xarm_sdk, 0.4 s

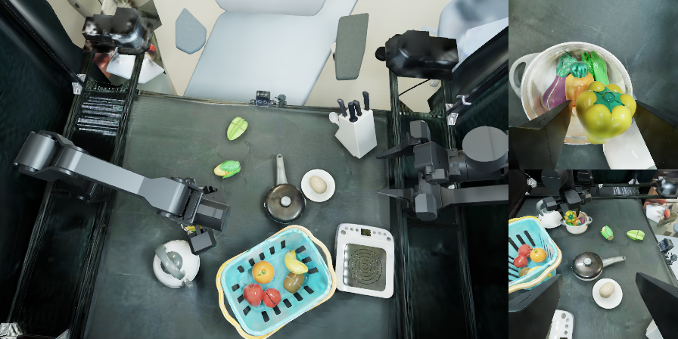R 5 -263 301, 3 81 -58, 100 -3 1, 69. L -77 142 78, -2 -7 -100, -90 -42 5, 59. Camera -202 -8 928, 31 1 -95, 5 -100 0
right.set_servo_cartesian([5.2, -263.0, 300.8, 179.2, -54.4, 88.7])
right.set_gripper_position(686)
left.set_servo_cartesian([-77.4, 142.5, 77.6, 177.4, -3.2, -64.8])
left.set_gripper_position(580)

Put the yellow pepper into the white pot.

right.set_servo_cartesian([5.1, -263.0, 300.7, 179.1, -54.4, 88.9])
right.set_gripper_position(683)
left.set_servo_cartesian([-70.0, 141.9, 111.8, 177.4, -3.2, -63.9])
left.set_gripper_position(583)
